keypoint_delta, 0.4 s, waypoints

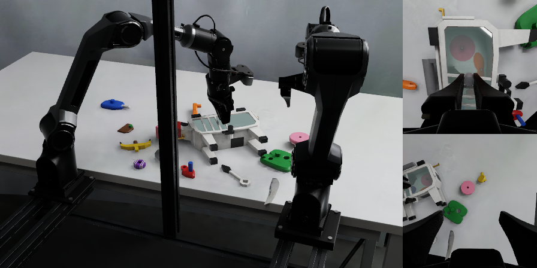R 265 560 1164, 7 88 46, 99 0 -14, 100. L 60 665 1290, 18 98 5, 29 0 -96, 15. Camera 740, 0 49 87, 100 0 0

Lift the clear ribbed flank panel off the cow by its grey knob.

R500500500 L500500500496500515505500486
